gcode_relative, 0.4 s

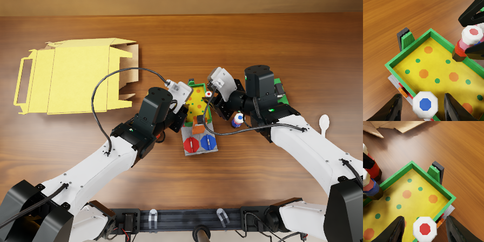R 357 -63 130, 48 62 -62, 79 -61 0, 40. L 331 23 126, 62 -47 -63, -61 -80 0, 39. Camera 61 29 791, 31 -1 -95, -2 -100 0

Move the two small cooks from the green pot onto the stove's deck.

T1 G91 G1 X0.1 Y0.0 Z-0.9 A0.0 B0.0 C0.0 S39.5
T2 G91 G1 X-0.3 Y-0.6 Z0.6 A0.0 B0.0 C0.0 S38.7
